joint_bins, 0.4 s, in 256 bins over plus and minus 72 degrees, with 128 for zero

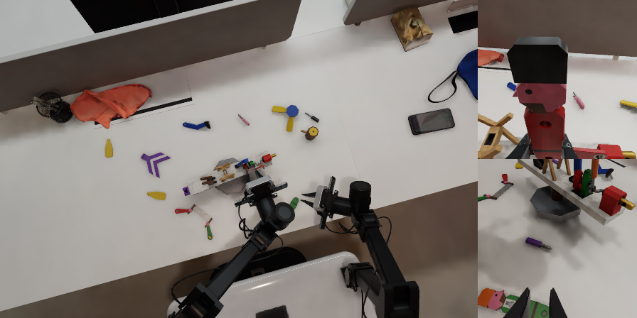R joints -10 75 32 -9 -58 -48, 291 -204 110, 45 78 -44, 87 -50 -1, 16. L joints -58 117 85 4 -61 -25, 408 -51 185, 96 11 -26, 11 -99 0, 24. Camera 277 27 1353, 16 -4 -99, -26 -97 0

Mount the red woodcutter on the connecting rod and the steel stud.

128 128 128 128 128 128 45 128 128 129 127 128 128 0
